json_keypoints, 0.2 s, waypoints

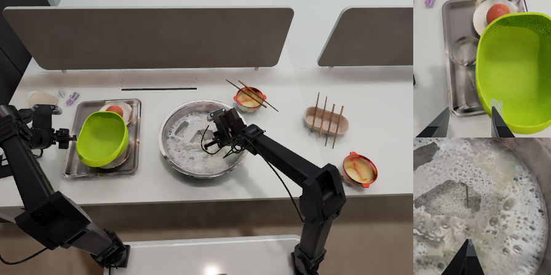R 407 -17 125, 50 31 -81, 51 -86 -1, 0. L 316 499 227, 57 0 -82, 1 -100 0, 43. Camera -97 24 915, 54 1 -84, 4 -100 2
{"right": {"points": [347.1, -54.1, 222.0, 402.2, -8.7, 125.1, 412.4, -25.9, 124.9]}, "left": {"points": [247.6, 498.4, 325.7, 316.0, 467.3, 226.9, 315.6, 530.5, 227.0]}}

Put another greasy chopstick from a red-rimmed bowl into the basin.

{"right": {"points": [343.7, -46.9, 203.2, 400.9, -3.5, 106.5, 410.7, -21.0, 106.6]}, "left": {"points": [247.9, 498.4, 325.5, 316.2, 467.1, 226.7, 315.8, 530.8, 226.7]}}
